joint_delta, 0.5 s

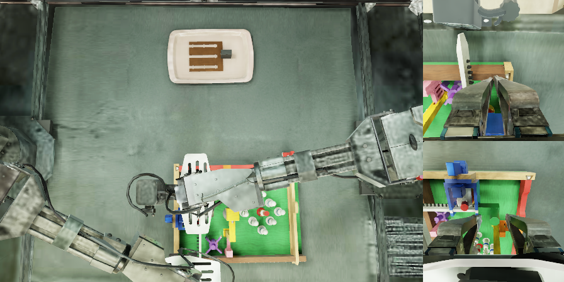R joints 11 28 -15 0 77 10, -94 7 103, 0 0 -100, 100 3 0, 37. L joints -30 31 -12 0 69 59, -240 41 58, 0 0 -100, -1 100 0, 0. Camera -116 -4 858, 18 -2 -98, 0 -100 2

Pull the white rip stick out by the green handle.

R499502498500503503463 L503519506496500504500
